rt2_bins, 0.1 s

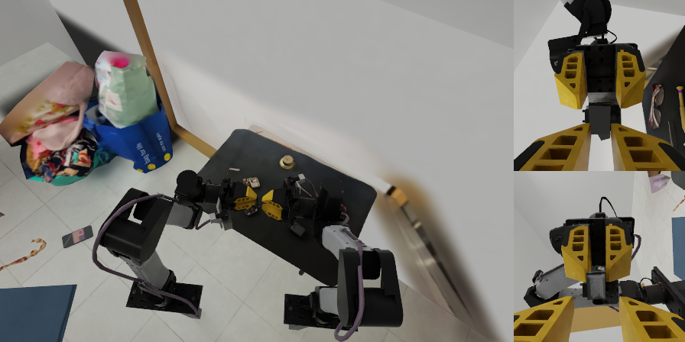R 245 -44 204, 5 100 -3, -17 -2 -98, 32. L 256 -3 201, -3 -100 2, -15 -2 -99, 13. Camera -100 -32 930, 53 3 -85, 9 -100 2

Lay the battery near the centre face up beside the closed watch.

0 128 128 128 128 129 128 170 128 129 129 128 128 129 234
